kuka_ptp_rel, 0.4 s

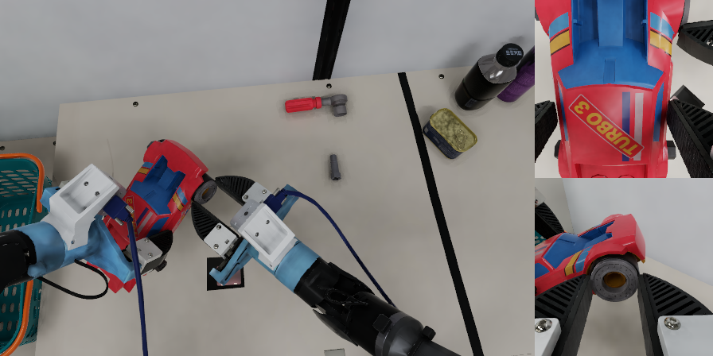R joints 43 88 -38 0 -34 -2, 337 26 187, 71 67 -21, 68 -73 1, 39. L joints -13 78 -63 -26 52 46, 324 139 175, 39 -42 -82, -73 -68 0, 94. Camera 169 -44 723, 33 -3 -94, -11 -99 -1

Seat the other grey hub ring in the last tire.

R: PTP_REL {A1 -0.07, A2 2.17, A3 1.38, A4 -0.06, A5 -6.56, A6 -0.08}
R: GRIP(26.2)
L: PTP_REL {A1 0.12, A2 0.11, A3 -0.10, A4 -0.05, A5 0.03, A6 0.13}
L: GRIP(53.2)
